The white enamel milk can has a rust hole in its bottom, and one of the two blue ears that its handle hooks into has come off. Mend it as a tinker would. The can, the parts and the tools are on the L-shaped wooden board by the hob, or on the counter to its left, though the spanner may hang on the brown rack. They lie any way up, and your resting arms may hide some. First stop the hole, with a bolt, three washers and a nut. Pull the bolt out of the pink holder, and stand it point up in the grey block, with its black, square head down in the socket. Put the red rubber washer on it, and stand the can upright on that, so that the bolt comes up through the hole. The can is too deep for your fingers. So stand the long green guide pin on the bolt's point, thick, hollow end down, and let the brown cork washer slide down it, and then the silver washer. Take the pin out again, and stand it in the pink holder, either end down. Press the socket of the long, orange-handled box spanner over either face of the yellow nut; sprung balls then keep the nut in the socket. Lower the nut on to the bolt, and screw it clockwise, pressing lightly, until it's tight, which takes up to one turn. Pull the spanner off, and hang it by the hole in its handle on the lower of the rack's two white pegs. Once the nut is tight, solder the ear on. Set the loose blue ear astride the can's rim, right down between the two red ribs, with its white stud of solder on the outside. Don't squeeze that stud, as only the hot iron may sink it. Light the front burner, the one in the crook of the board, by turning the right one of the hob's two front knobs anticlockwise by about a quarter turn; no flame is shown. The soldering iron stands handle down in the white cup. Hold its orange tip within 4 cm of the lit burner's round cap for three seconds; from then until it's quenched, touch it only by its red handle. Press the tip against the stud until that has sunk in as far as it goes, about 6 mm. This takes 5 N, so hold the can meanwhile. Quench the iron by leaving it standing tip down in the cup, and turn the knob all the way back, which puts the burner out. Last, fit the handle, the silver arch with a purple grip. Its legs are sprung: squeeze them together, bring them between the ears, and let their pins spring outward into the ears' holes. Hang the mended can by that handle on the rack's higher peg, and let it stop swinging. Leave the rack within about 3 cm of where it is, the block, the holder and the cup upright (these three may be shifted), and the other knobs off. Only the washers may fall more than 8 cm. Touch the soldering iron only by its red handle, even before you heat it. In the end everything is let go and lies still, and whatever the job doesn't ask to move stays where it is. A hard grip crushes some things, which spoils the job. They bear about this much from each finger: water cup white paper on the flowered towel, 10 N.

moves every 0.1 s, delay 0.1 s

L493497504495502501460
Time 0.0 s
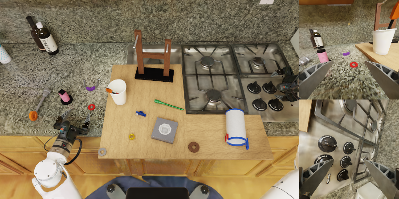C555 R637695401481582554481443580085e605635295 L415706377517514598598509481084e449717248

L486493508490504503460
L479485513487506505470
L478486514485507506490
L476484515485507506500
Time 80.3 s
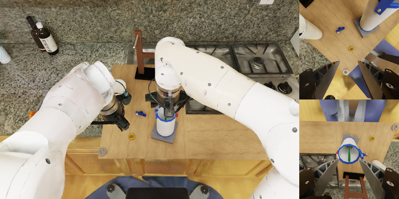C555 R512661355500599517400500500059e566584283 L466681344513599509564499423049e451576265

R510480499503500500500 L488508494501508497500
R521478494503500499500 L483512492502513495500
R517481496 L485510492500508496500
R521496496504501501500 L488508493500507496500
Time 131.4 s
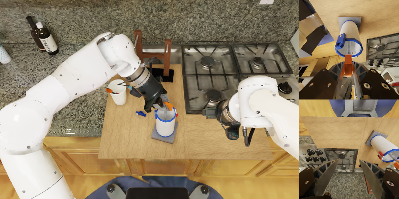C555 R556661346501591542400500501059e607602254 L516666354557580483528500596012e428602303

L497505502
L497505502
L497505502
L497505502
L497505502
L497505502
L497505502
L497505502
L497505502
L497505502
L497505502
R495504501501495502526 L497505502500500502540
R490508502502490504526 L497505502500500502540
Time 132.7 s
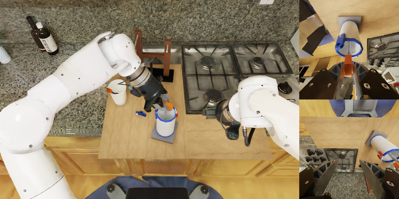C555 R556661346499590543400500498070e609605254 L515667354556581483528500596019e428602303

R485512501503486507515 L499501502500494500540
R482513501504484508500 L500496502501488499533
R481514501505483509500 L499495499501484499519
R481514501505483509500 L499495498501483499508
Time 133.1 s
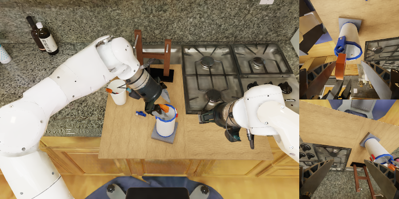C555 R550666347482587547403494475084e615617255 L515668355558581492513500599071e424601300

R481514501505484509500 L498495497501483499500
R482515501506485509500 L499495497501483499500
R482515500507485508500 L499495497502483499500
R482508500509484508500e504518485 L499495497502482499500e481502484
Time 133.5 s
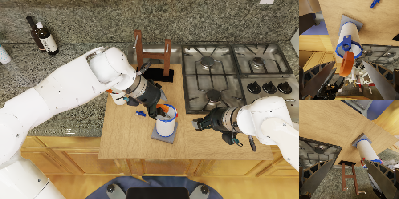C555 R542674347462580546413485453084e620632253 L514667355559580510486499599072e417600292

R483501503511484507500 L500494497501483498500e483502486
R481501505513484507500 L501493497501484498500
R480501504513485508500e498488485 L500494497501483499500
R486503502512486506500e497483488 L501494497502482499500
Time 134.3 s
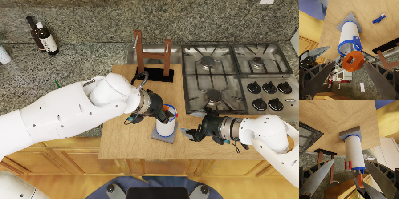C555 R528680350429554545443494418084e620634247 L513664354549577541437499578072e412595281

R490510499506493504500 L499498498501490500500
R492508500505494504500 L499497500501491500500
R492506500505494504500 L499497500501490500500
R493507500504495503500 L500497499501492500500
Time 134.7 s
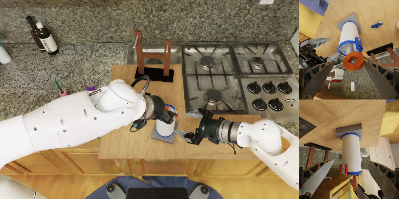C555 R525683350422546543451499413084e621638249 L512663354542577549425498567072e416590277

R493505500503496503500 L500497499501493500500
R495504500502498502500 L500498501501495500500
R498502500 L500497500501491500500
L499496500501484499500
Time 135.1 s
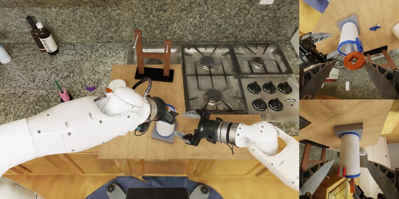C555 R523685350420543542454501411084e621641251 L512663354536577553418499557072e420587274

L500495498502483499500
L500495498502483500500e521489494
L500495498501484500500e520491497
L503495498501486499500
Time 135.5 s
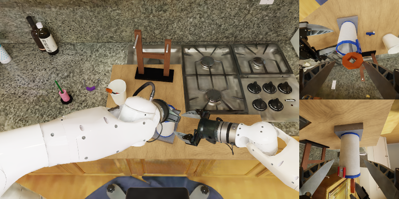C555 R523685350420543542454501411084e621641251 L511663353521576562406499534072e428582271

L502495500502492499500
L503496500
L502497500
L502498500
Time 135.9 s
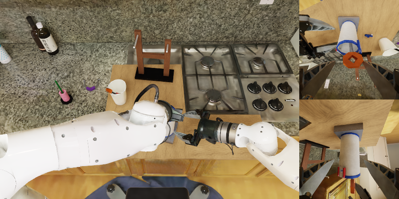C555 R523685350420543542454501411084e621642252 L511661353518575564404499527072e431581270

L502498500
L502498500
L502498500
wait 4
R490506504 L498502502501499498500
R482511507 L496505503502499496500
R483505505 L495507501501499497500
R485502505 L495508501501498497500
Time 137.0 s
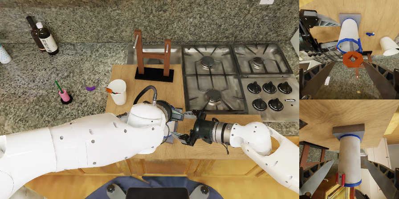C555 R519688351420543541454501411084e621648255 L511662354520572566404503526072e430581270

R487504507 L495507502501498496500
R485502507500499502500 L494509502501499497500
R491500504 L495506501
R492499503 L497505499499500499460
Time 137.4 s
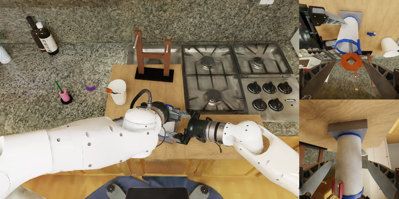C555 R514690354419542541455500411084e620656258 L509664355522570568403506525072e428582271

R493501504 L499502500499500499460
R493501504 L498502500499499500460
R494501504 L498503500500499501460
R494501504 L499503500500500501460
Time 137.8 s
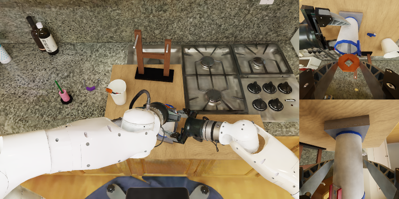C555 R512691355419542541455500411084e619660261 L509664355522570568403507524050e427582271

R494501504 L499502499499500500460
R495500503 L499502499
R498499502500500500460 L499502499
R500499501500500500460 L499502500
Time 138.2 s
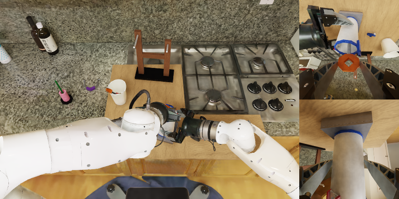C555 R510692356419542541455500411075e618662262 L509664355522570568403507524050e428582271

R500499501500500500460 L499502500
R500499501500500500460 L499502499
R500499501500500500460
hold
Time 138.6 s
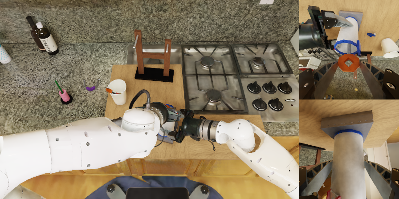C555 R510692356419542541455499411075e618662262 L509664355522570568403507524050e428582271

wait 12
L503502501499504503490
L506503502498506505490
L506504502497506505490
L504504501498504504490
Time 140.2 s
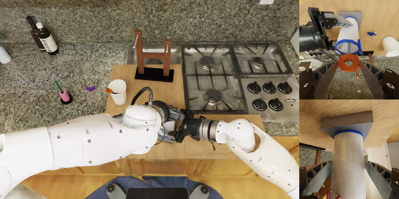C555 R510692356419542540455499411075e618662262 L511664356524572565405504530050e428582272

L504504500498509504490
L506505500498515505490
L502505500498517502490
L500505499498517500490e470519512
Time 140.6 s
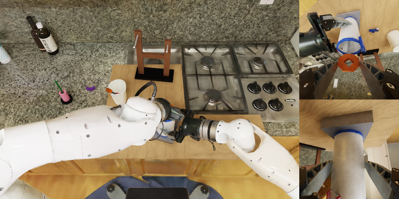C555 R510692356419542540455499411075e618662262 L514664357532574560412499548050e424585275

L498504498498517500490e469522513
L499505498499518500490
L499505498499518500490
L498505498498517500490
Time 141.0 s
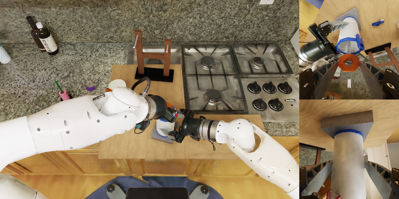C555 R510692356419542540455499411075e618662262 L514664356546574549428499569050e414593279

L498505498498517500490
L499505498499517501490
L499505499499517501490
L498504499499518501490
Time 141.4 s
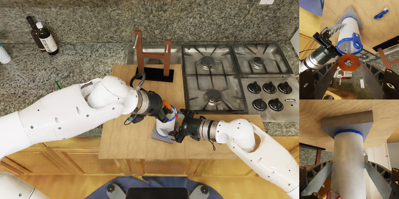C555 R510692356419542540455499411075e618662262 L514664356557574535448499586050e409600284

L498504499499517500490
L497505500499517501490
L498505500499518501490
L498505501499517501490
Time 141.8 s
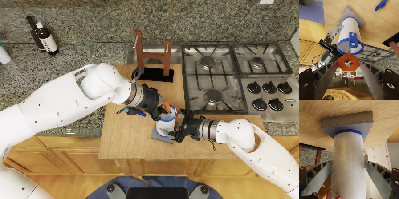C555 R510692356419542540455499411075e618662262 L514664355565574519473499596050e409603289

L498505501499517501490
L498505500500517501490
L497505501500517501490e512508520
L497505501499518501490e515509521
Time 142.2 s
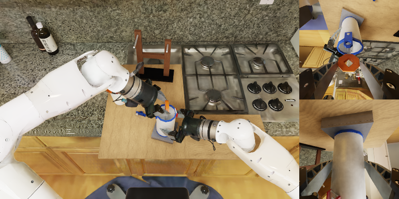C555 R510692356419542540455499411075e618662262 L514664354568574502498499600050e414605295

L498505501499517501490
L499505501500516502490
L498505501500509502490
L498505501
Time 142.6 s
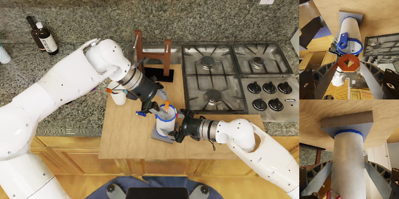C555 R510692356419542540455499411075e618662262 L514664354566574487519500598050e419607301

L498505501
L498505501
L498505501
L497505501
L497505501
L497505501
L497505501
L497505501
L498505501
L498505501
L497505501
L497505501501500501523
L497505501501500501523
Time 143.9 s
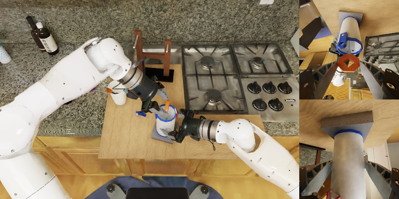C555 R510692356419542540455499411075e618662262 L514665354566574487519500598052e420607302

L498504500501500501519
L500498502
L500497501
L500498501
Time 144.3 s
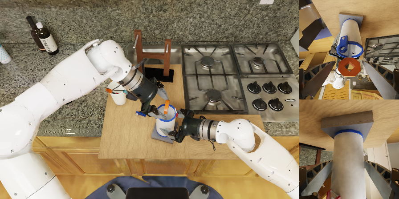C555 R510692356419542541455499411075e618662262 L514666354565575487519501598071e419607302

L500498501
L501499500500495500500
L501498500500489500500
L500498498500485500500
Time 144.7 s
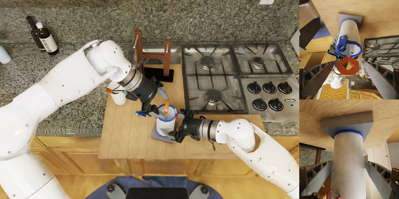C555 R510692356419542541455499411075e618662262 L514666355566575493510500599071e417607299

L499499498500483500500
L499500497500483500500
L499500497500483500500
L500498496500483500500
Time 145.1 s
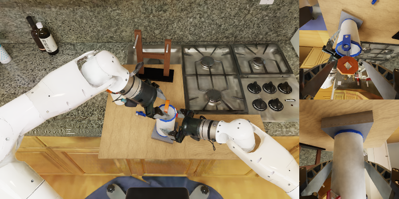C555 R510692356419542541455499411075e618662262 L513665356565575511484500599071e410606293

L501498496500482500500
L501498497500482500500
L500499496500483500500
L500499497500483500500
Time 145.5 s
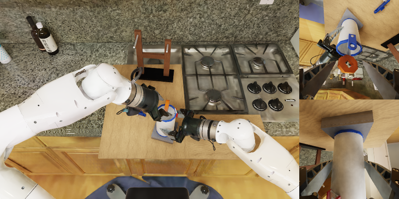C555 R510692356419542541455499411075e618662262 L513664356560574528457500590071e407604287

L500500497500483501500
L499500497500483501500
L499501497500483501500
L499501498500482501500
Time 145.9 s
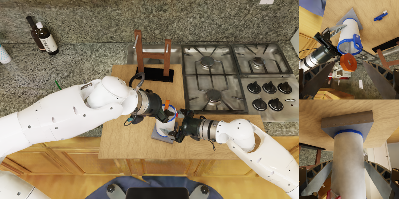C555 R510692356419542541455499411075e618662262 L513663355551574543435500576071e409599283

L499501498500482501500
L498501498500483501500
L498502498500483501500
L498501498500482502500
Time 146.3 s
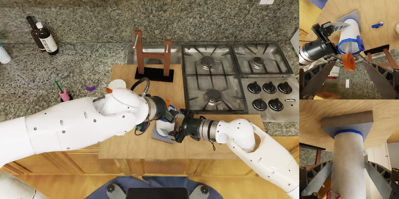C555 R510692356419542541455499411075e618662262 L513663355538574555417501556071e416592280

L498501498500482502500e523486500
L500499499500482501500e523489503
L501501497500483500500
L501499499500484501500
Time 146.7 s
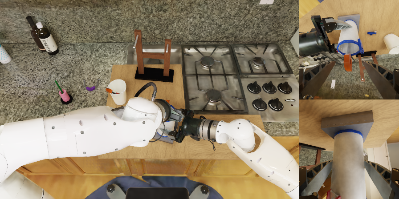C555 R510692356419542541455499411075e618662262 L512663355521575563405500531071e425586279

L500499499500485501500
L501498500501492500500
hold
hold
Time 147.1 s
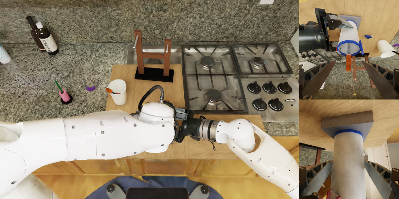C555 R510692356419542541455499411075e618662262 L512663355512575565402499519071e433583278

hold
hold
L500500500500500500469
L500500500500500500469
L500500500500500500481
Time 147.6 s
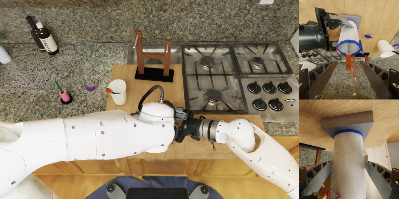C555 R510692356419542541455499411075e618662262 L512663355512575566402499519044e433583278

hold
hold
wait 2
L501503504
L501506506499501500500
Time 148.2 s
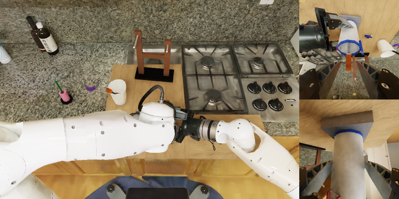C555 R510692356419542541455499411075e618662262 L512663355512574566402499520041e433583279

L500508507
L499505505
L500504504
L501505505
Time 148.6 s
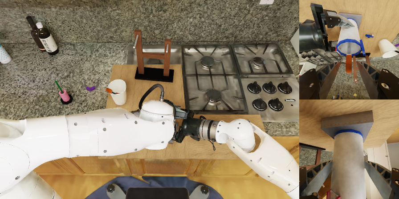C555 R510692356419542541455499411075e618662262 L513665357513575565402499520041e433584281

L500507506500501501500
L500507507
L499505504499500500460
L499502501499500500460
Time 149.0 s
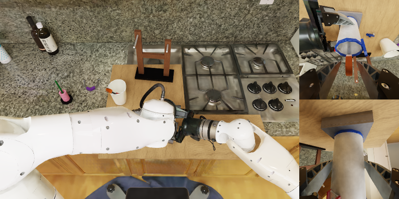C555 R510692356419542541455499411075e618662262 L513667359513575565402499521027e434584282

L499501501499500500473
L500501501500499500489
L499501501500499500488
L499501500500500500488
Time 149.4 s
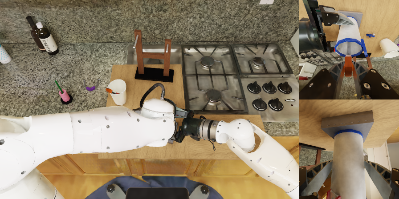C555 R510692356419542541455499411075e618662262 L513667359513575565402499521012e434584282

hold
hold
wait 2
L500502499500506500490
L500504497500511500490
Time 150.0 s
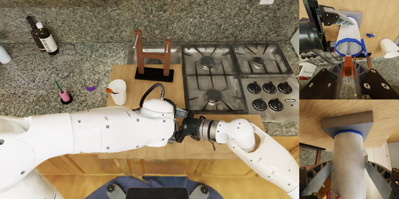C555 R510692356419542541455499411075e618662262 L513667359516575565403499525012e432585282

L500504497500514499490
L500505496499516500490
L500505497499516500490
L500505497499517500490e471520507
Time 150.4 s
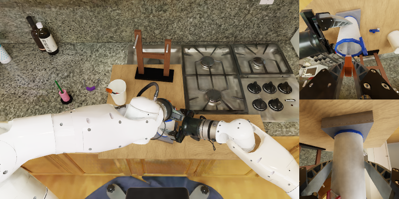C555 R510692356419542541455499411075e618662262 L514667358530574560411499546012e422589282

L499505497499517500490e472522508
L500505496498517500490
L500505496498517500490
L500505497498516500490
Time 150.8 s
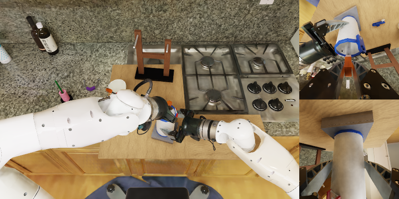C555 R510692356419542541455499411075e618662262 L515667358545574551426498567012e413597285

L500505497498516500490
L500505496498517500490
L499505496498517500490
L500505496498517501490
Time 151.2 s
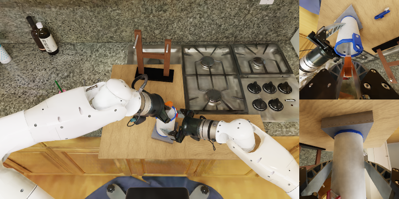C555 R510692356419542541455499411075e618662262 L515667357556574538445498584012e408604287

L500505496498517501490
L501505496498517500490
L501505495498517500490
L501505495498517500485
